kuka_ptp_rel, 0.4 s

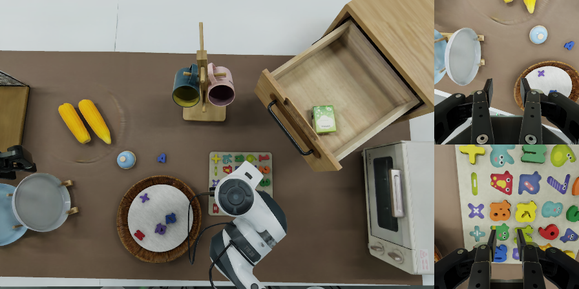R joints 14 11 22 -122 -5 130 37, 446 -62 58, -1 -3 -100, 6 -100 3, 31. L joints 0 -4 -2 -93 1 82 -20, 497 408 352, -10 0 -99, 35 -94 -4, 40. Camera 481 -15 859, 15 0 -99, 1 -100 0

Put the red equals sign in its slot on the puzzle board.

R: PTP_REL {A1 8.21, A2 10.32, A3 4.07, A4 14.82, A5 -4.79, A6 -9.69, A7 -7.23}
R: GRIP(30.4)
L: GRIP(40.3)
